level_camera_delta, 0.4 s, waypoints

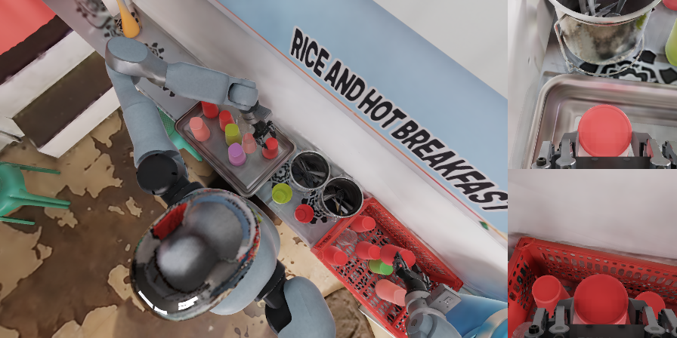R 482 873 -96, 32 82 48, 83 1 -56, 52. L 67 1035 344, 37 88 -29, -61 0 -79, 51. Camera 1142, -1 98 22, 100 1 0

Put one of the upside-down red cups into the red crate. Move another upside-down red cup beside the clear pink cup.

R597520424499533500497 L499509502500500500498
